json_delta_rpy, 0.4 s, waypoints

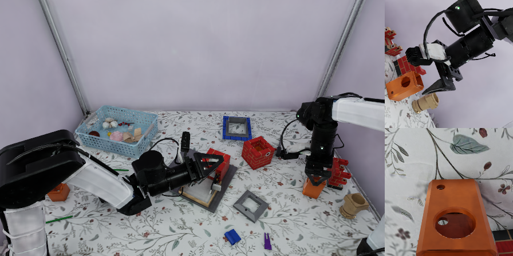R 285 -373 103, -9 -17 -98, 90 -44 -1, 85. L 236 -40 201, 36 -93 7, -46 -11 88, 72. Camera -184 17 678, 77 1 -64, 1 -100 -1

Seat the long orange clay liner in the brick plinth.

{"right": {"position": {"x": -0.1, "y": 0.0, "z": -0.1}, "grip": 0.91}, "left": {"position": {"x": 7.2, "y": -21.0, "z": -7.4}, "rotation": {"roll": -2.1, "pitch": 10.1, "yaw": -0.8}, "grip": 0.78}}
